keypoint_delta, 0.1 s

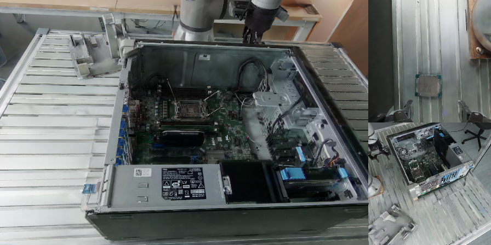R 233 430 613, 0 100 -1, 0 1 100, 64. Camera 494, 7 78 62, 100 -8 0

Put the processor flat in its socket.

R499503500500500495500500504
